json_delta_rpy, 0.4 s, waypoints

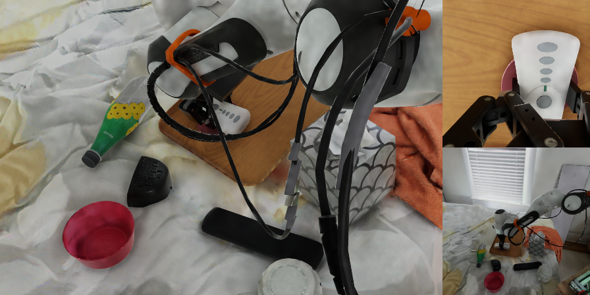R 586 468 1, 2 -2 -100, -86 51 -3, 51. Camera -122 205 862, 57 23 -79, 13 -97 -18

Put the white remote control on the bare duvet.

{"arm": {"position": {"x": -5.0, "y": -0.7, "z": 20.0}, "rotation": {"roll": 0.3, "pitch": 0.1, "yaw": 0.0}, "grip": 0.13}}
